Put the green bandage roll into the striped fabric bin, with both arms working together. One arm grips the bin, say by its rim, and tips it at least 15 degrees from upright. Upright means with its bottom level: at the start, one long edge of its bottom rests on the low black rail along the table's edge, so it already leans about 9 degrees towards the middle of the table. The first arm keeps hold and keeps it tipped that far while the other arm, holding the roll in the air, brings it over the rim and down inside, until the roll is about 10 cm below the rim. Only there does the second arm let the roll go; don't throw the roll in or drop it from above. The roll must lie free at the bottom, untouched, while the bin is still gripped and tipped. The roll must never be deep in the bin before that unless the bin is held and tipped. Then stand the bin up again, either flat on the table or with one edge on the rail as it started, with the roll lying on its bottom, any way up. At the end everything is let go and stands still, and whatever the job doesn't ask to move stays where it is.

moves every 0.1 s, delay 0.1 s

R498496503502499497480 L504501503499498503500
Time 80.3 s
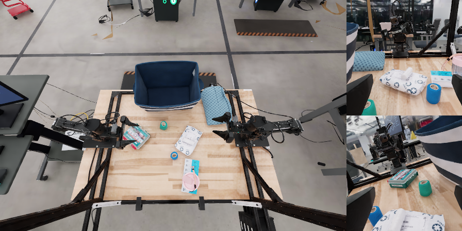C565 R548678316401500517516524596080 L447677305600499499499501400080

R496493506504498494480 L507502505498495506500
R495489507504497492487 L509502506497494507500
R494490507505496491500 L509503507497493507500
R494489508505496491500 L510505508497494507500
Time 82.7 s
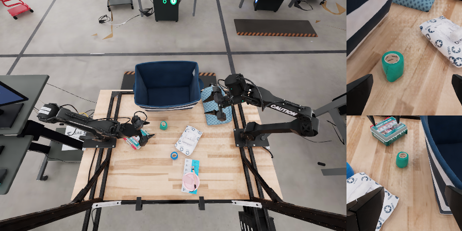C565 R534663335420560505495485599061 L463695318574557536546495412080

R493494508505497492500 L505509504497494506500
R494495508505497493500 L505508504498495506500
R493496508505497493500 L504508505498495507500
R493497508504498493500 L505507504498495506500
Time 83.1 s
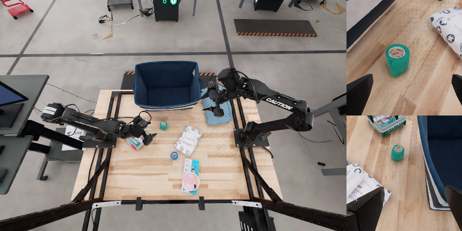C565 R532662339427568506489480597061 L465699320565565539554497416080

R494497507503498494500 L504508503498495506500
R495497506503498495500 L504506503498496505500
R497498503502498497500 L502503502499498503500
R496500503502499497500 L502503502499498502500
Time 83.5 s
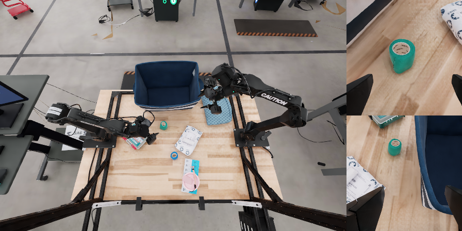C565 R529661341432573507484477596061 L466702321557571542560499420080

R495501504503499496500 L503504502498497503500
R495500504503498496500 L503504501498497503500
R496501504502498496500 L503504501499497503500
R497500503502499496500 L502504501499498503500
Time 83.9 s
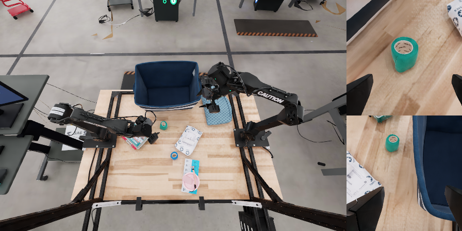C565 R528662343436577508481475595061 L467703322553574542563500422080

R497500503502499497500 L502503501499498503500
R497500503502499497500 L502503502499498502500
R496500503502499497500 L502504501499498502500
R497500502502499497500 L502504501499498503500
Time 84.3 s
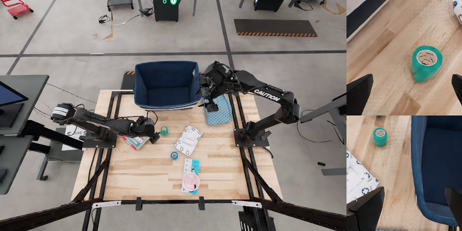C565 R526662344440579508479474594061 L468705322549576543565501424080

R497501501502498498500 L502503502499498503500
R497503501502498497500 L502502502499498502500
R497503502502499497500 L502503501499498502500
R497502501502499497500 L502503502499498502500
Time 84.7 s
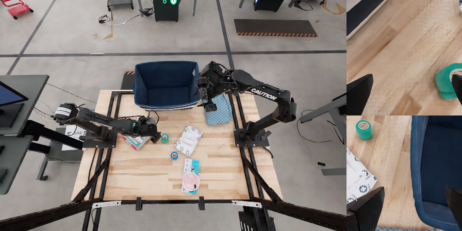C565 R525664345443581509476473593061 L468706323545578543567503426080

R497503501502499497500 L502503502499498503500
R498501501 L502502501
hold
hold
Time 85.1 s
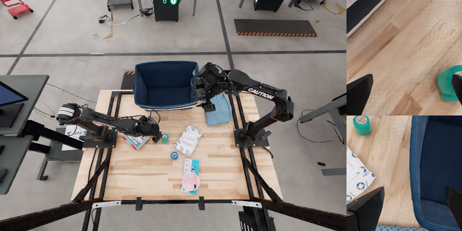C565 R524665346445583510474471592061 L469707324541580543569504427080

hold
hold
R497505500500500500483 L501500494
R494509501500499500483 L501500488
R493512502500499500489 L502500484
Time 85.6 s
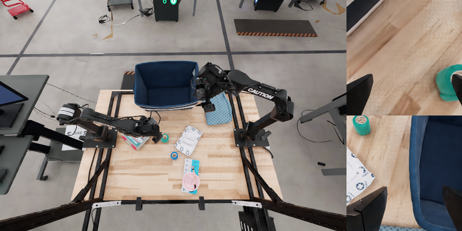C565 R524666346445583510474471592050 L469708322541580543569504427080

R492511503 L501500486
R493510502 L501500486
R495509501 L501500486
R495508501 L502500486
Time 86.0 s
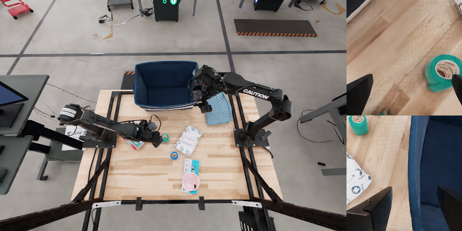C565 R521670346445583510473471592044 L470708317541580543569504427080

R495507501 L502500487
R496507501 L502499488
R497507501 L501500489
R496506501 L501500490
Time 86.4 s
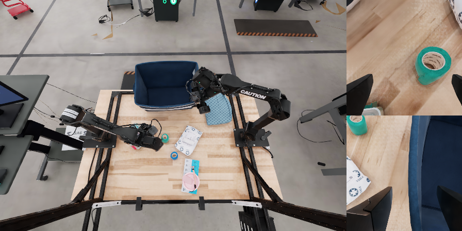C565 R519673347445583510472471592044 L470708311541580543569504427080

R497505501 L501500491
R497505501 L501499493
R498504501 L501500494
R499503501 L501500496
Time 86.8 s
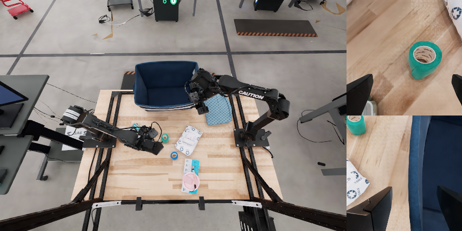C565 R518675347445583510472471592044 L471708308541580543569504427080

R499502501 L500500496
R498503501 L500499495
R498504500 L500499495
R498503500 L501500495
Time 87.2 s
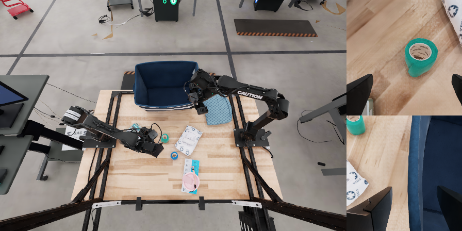C565 R517676347445583510472471592044 L471708306541580544569504427080

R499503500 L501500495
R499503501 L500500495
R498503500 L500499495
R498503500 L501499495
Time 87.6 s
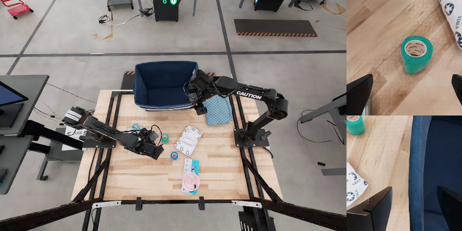C565 R516677347445583510472471592044 L471708304541580544569504427080

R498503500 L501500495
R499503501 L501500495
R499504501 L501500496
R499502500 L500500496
